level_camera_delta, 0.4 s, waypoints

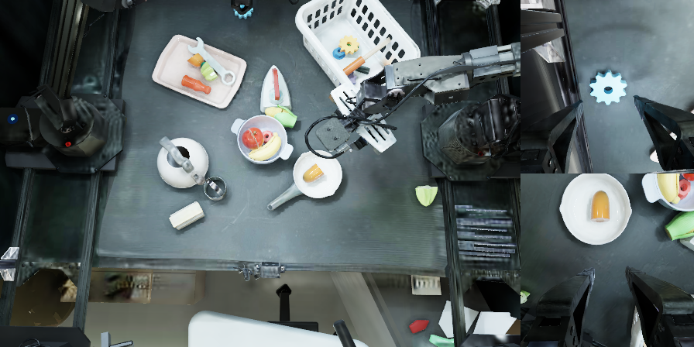R 185 739 249, -16 98 -11, -59 -1 81, 35. L -46 826 662, 2 100 2, -2 2 -100, 62. Camera 870, 0 97 22, 100 0 0

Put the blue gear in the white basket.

R500500500500500500501 L500542497498500502501
